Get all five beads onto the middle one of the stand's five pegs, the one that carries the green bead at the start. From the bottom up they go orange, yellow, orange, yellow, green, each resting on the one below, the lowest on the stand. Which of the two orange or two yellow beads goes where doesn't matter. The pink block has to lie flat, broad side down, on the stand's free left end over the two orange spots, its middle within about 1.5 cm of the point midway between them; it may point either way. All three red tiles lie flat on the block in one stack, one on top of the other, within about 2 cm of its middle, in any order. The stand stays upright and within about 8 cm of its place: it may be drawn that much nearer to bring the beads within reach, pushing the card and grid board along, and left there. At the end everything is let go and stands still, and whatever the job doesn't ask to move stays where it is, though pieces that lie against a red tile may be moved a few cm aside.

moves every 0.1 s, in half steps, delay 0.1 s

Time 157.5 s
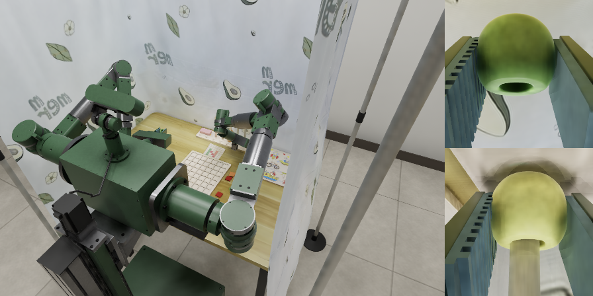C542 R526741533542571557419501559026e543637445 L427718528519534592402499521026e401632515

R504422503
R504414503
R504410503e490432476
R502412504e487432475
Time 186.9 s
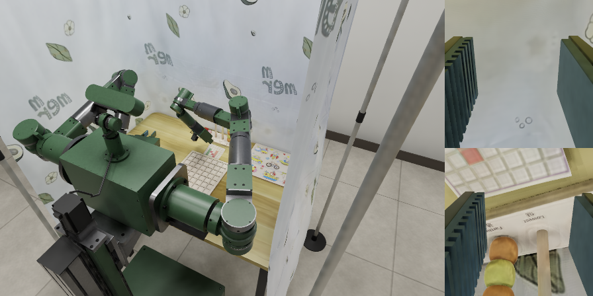C542 R483732524544584530443500582034e516650453 L413722527517527595402500517033e404642515

R539504409502558495500
R538504407500558496500
R539504409500558496500
R537506410500558496500
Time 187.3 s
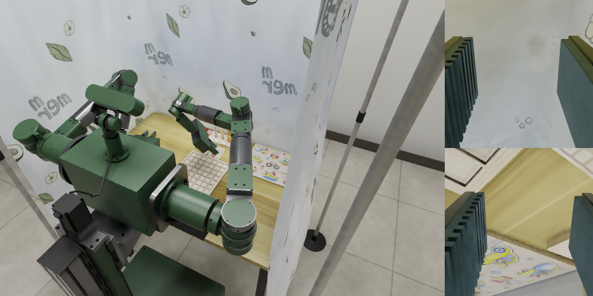C542 R492732504557582508485500599034e518652453 L413722527517527595402500517033e404642515

R538506407500558496500
R538504407498558496500
R539504409498558496500
R541504408497558495500
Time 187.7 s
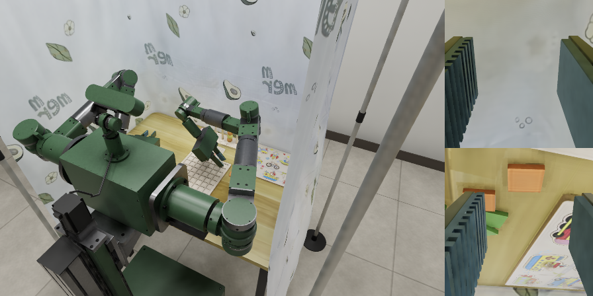C542 R500733484558580482530499595034e526656453 L413722527517527595402500517033e404642515

R538504407496558497500
R537504410496558497500e571490480
R538506411496558497500e575476476
R536506424496548497500
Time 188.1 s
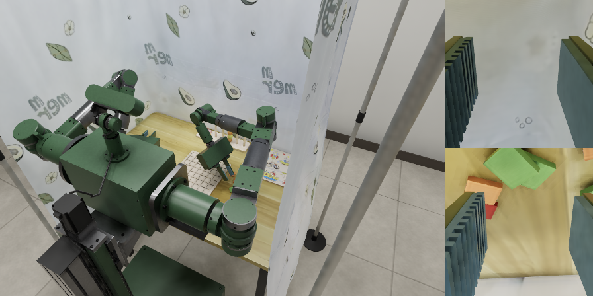C542 R507734464546578457569500573034e539659449 L413722527517527595402500517033e404642515

R529508434497540499500
R521518453497526499500
R518528469497514499500e525490487
R510528479500506500500e511484495
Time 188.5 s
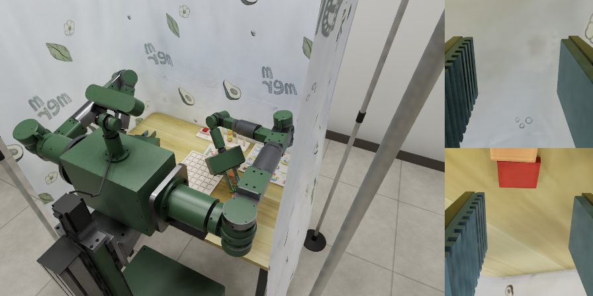C542 R513737452534576445585500553034e552660445 L413722527517527595402500517033e404642515

R509524487
R506516490
R504510494
R503506496
